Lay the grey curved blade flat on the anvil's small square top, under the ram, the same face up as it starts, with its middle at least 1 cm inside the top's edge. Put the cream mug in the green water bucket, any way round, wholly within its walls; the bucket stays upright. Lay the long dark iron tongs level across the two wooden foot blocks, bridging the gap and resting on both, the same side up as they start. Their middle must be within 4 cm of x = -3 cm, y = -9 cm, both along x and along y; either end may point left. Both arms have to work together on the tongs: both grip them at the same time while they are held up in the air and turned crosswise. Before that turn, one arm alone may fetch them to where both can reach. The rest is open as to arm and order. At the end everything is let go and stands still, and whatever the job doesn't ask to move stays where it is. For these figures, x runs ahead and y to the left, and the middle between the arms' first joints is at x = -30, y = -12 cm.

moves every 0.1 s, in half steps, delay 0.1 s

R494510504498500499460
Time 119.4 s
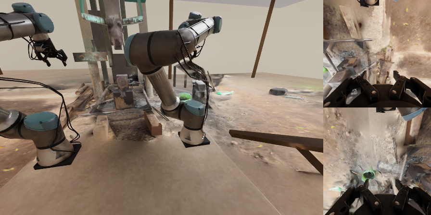C522 R544517511493587549402502483087 L327519471490588546402500481088

R486522506498502499460
R467554517494504499460
R447584524491506500490
R425618536487508500470
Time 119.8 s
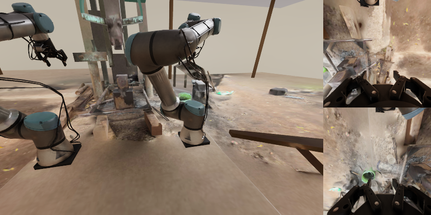C522 R543520512494588548401502483064 L327519471490588546402500481088

R406646544483510498485
R394664549480510499494
R386676551480510499494
R381680551480512499500
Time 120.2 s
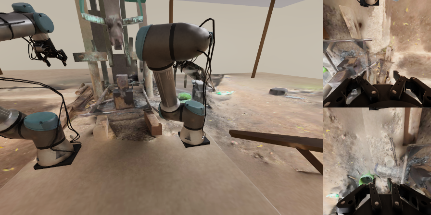C522 R533536517495591542401501487042 L327519471490588546402500481088

R380684553479512498500
R379684552479512498500
R379686552479512498500
R385678549480512499500
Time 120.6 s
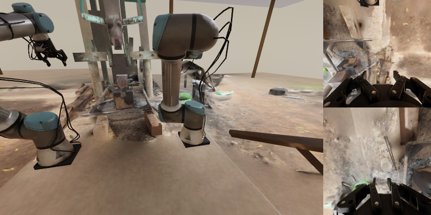C522 R519557524498594534400500492041 L327519471490588546402500481088

R390670547482510500500
R406648539484510501500
R417628534487508500500
R437598526488506501500
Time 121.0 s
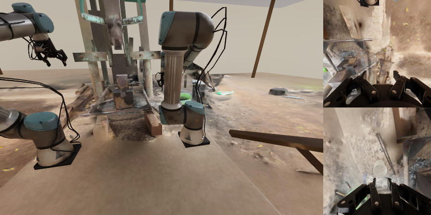C522 R506578530499596527400500496041 L327519471490588546402500481088

R453570521491504500500
R470542514
R482524509
R490512506
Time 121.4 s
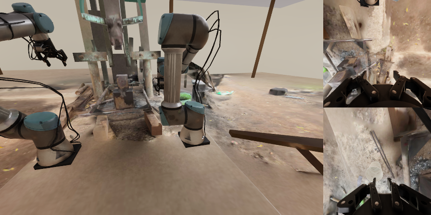C522 R500588532499597522400500498041 L327519471490588546402500481088

R494504504
R496502503
hold
hold
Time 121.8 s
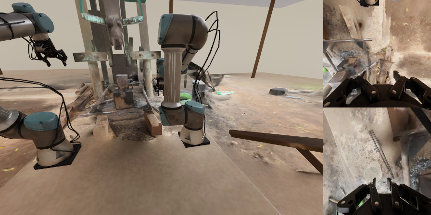C522 R499589533500598522400500498041 L327519471490588546402500481088

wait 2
R502508501
R501516503
R500540504
R497562505
R497574505
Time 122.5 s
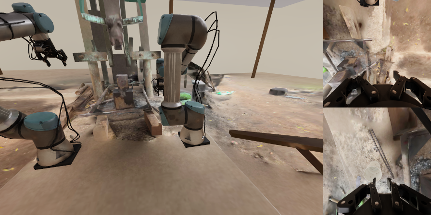C522 R498590534500597522400500499041 L327519471490588546402500481088

R498578504
R500574500
R501566498
R502556496
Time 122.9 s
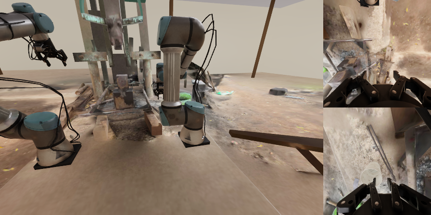C522 R498599535500597522400500498041 L327519471490588546402500481088

R500548496
R500536496
R500528496
R501518498
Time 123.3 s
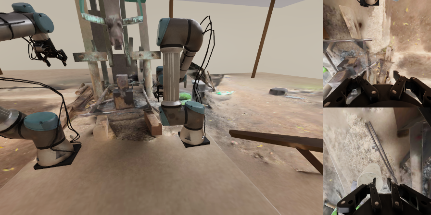C522 R498605534500597522400500498041 L327519471490588546402500481088

R501512498
R501508498500500500460
R502504496500500500460
R502504496500500500460
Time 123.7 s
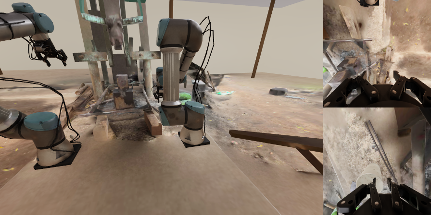C522 R498606535500597522400500498041 L327519471490588546402500481088

R502502496
R501500498500500500474
R501500498500500500489
R500500500500500500494
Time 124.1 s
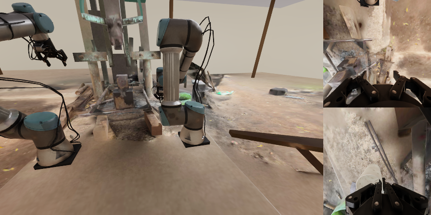C522 R498607534500597522400500498006 L327519471490588546402500481088

R500500500500500500494
R500488500500500500494
R500478500
R501450503
R503422508
R520414540
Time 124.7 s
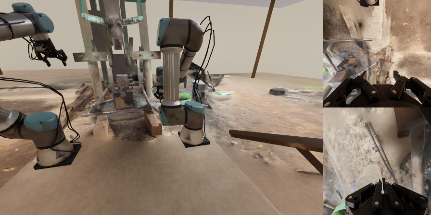C522 R498604534500598522400500498006 L327519471490588546402500481088

R537414568
R562434611
R583454644
R597474669
